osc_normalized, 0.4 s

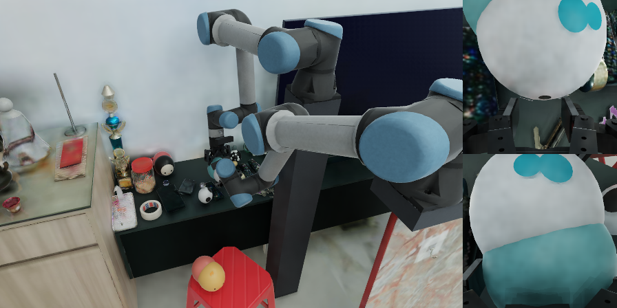R 267 -565 248, 5 34 -94, 93 33 17, 85. L 246 -449 231, -22 -56 -79, -95 -5 30, 38. Camera 562 623 1212, -24 -77 -59, -96 29 0

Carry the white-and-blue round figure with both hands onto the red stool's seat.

[0.041, 0.121, 0.000, -0.002, -0.003, -0.011, -0.99, 0.043, 0.125, -0.009, -0.026, 0.001, -0.016, 0.11]
